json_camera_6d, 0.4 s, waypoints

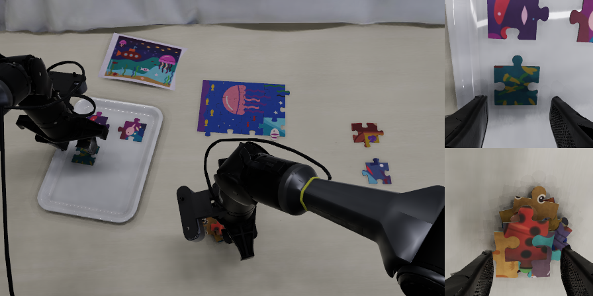R 15 123 721, -6 42 91, -21 -89 40, 52. L -278 -7 798, 7 44 89, 98 13 -15, 53. Camera 754, 0 -47 -88
{"right": {"position": [0.015, 0.123, 0.721], "rotation": [-0.976, 0.170, -0.138, -0.212, -0.892, 0.400], "gripper": 0.052}, "left": {"position": [-0.278, -0.007, 0.798], "rotation": [0.181, -0.886, 0.427, 0.981, 0.130, -0.146], "gripper": 0.053}}

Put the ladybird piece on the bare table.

{"right": {"position": [0.012, 0.132, 0.735], "rotation": [-0.977, 0.168, -0.131, -0.207, -0.894, 0.398], "gripper": 0.052}, "left": {"position": [-0.280, -0.010, 0.795], "rotation": [0.175, -0.887, 0.427, 0.983, 0.131, -0.132], "gripper": 0.053}}
